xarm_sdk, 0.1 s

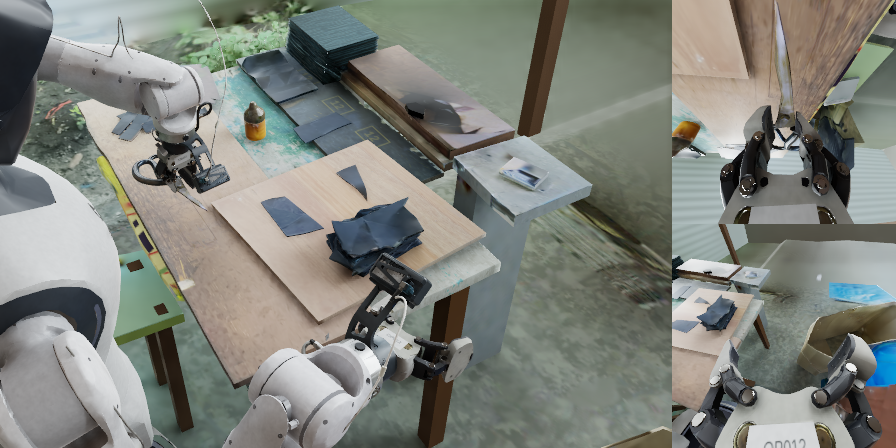R 461 -341 291, 93 26 -27, 27 -96 1, 126. L 355 378 75, -3 13 -99, -98 -20 0, 28. Camera 25 -836 1035, 38 65 -66, 86 -50 0
right.set_servo_cartesian([460.5, -341.1, 290.9, 178.7, -74.5, 17.0])
right.set_gripper_position(850)
left.set_servo_cartesian([355.0, 377.5, 74.7, 179.9, 7.8, -78.6])
left.set_gripper_position(188)

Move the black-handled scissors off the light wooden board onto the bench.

left.set_servo_cartesian([358.9, 389.8, 73.9, 180.0, 7.8, -74.7])
left.set_gripper_position(0)
